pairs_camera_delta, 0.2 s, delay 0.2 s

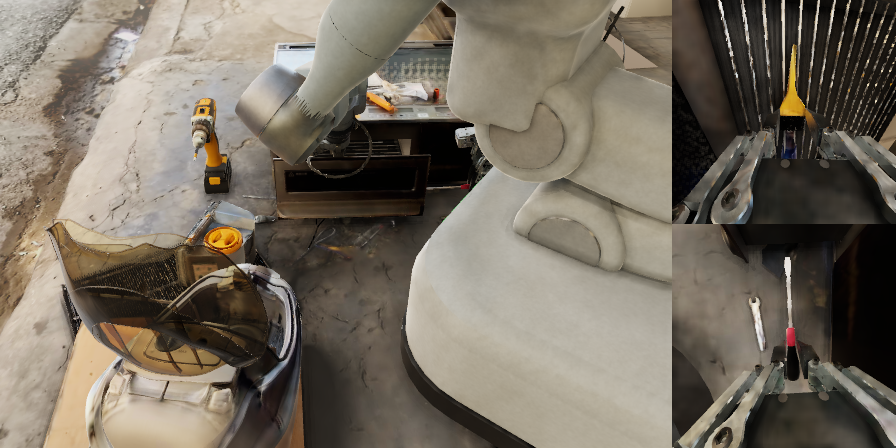R 320 -90 1254, -21 75 62, -7 -65 76, 16. L 8 -107 1253, 3 58 82, -5 -82 58, 35. Camera 795, 0 -76 -65

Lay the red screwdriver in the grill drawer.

R: position x=+0 y=+0 z=+0 grip=-16 | L: position x=+2 y=+5 z=+4 rotation rx=-0.2 ry=-0.2 rz=+0.2 grip=+10
